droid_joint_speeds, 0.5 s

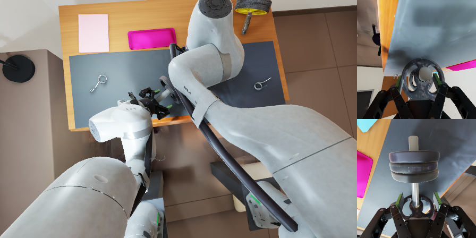R joints 52 41 -33 -87 24 120 71, 634 4 137, 0 -2 -100, -84 -54 1, 82. L joints -5 18 -5 -133 -97 148 -40, 548 133 77, 36 -61 -71, 86 51 0, 83. Camera 396 136 737, 7 -8 -99, -14 -99 7

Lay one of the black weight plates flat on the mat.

[0.03, 0.00, -0.03, -0.02, 0.04, 0.02, -0.02, 0.05, -0.01, 0.01, 0.01, 0.01, 0.03, -0.01, -0.03, 0.06]
